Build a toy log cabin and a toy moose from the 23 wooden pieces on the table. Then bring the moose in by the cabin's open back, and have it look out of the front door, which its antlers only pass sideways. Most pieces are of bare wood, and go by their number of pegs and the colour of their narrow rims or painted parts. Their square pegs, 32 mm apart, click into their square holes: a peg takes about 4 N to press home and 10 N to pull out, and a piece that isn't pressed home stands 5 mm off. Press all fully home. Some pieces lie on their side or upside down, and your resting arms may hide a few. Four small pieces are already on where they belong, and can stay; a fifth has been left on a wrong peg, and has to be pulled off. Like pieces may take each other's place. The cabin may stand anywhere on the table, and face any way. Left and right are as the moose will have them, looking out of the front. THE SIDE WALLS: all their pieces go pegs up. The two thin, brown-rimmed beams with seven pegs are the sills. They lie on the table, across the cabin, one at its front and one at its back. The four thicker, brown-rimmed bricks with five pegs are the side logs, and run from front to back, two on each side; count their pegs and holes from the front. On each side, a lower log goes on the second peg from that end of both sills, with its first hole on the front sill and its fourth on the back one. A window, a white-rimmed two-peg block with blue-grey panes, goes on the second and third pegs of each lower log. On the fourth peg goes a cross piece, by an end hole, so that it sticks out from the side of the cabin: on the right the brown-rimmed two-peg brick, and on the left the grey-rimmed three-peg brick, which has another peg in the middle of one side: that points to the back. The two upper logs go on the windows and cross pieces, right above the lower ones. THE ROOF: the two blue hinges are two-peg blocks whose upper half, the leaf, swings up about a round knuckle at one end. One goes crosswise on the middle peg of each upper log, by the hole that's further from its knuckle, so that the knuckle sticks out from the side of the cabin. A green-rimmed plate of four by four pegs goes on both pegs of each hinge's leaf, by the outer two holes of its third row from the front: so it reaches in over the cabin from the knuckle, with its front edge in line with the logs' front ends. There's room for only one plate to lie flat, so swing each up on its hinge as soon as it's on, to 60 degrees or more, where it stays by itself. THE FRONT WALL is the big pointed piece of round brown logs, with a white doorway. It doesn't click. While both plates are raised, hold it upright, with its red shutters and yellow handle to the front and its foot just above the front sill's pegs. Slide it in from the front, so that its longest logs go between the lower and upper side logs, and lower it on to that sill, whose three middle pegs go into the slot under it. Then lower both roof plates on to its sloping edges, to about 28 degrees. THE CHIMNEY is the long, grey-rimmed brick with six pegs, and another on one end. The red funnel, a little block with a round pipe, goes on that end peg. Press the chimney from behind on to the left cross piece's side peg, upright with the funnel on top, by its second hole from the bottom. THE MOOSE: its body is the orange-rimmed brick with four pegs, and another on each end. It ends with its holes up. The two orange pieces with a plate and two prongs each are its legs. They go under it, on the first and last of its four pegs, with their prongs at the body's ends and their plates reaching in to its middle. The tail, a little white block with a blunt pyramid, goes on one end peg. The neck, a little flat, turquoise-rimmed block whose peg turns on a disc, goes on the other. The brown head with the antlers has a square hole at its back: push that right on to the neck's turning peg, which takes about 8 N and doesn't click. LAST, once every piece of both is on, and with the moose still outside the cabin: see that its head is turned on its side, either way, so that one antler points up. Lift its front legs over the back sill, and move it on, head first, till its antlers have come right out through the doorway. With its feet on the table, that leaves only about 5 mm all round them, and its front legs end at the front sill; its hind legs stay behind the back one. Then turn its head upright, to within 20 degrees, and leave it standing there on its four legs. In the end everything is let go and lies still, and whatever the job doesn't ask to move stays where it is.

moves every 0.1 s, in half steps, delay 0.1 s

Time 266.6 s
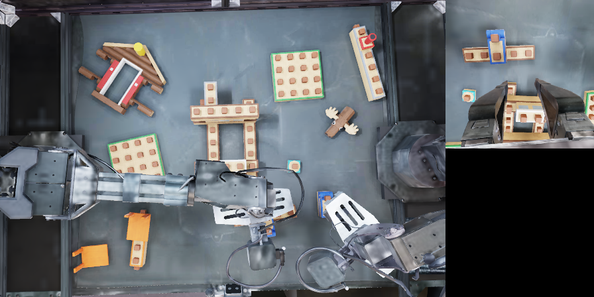C586 R564664224498600499559500419057 L519683227501597477401497484040

R544516496504516494500 L561520479504502494500
R526516499504508494500 L539518488502500494500
R514516503504504496500 L524518491502500492500
R506516504504502496500 L516506491500500492500
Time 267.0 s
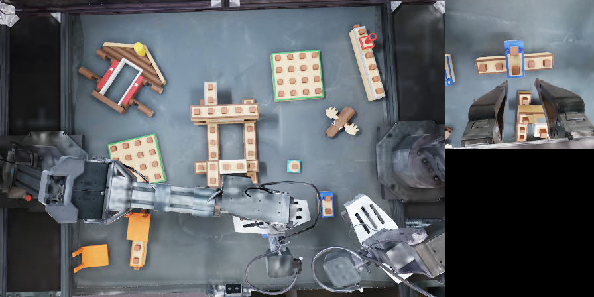C586 R570664223498600499554500416057 L526688226501598479401498484040

R502514502 L510498491
R502514502 L506496492
R502514502 L504496494
R502514502 L506494492
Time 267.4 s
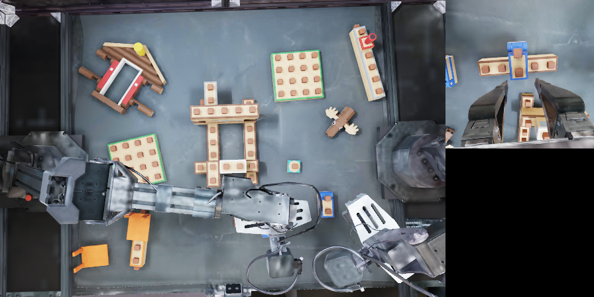C586 R570665224499600499553500415057 L526689226502598479401499484040

R500512500 L506492494
R500506500 L504492494
L504492496
L504492498
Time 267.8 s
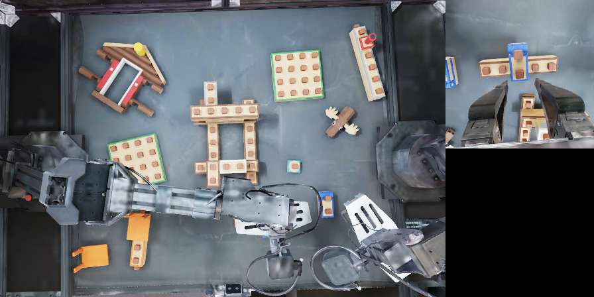C586 R570666224500600500553500415057 L527689225503598479401499485040

L502494498
L504492498
L504492500
L502494500
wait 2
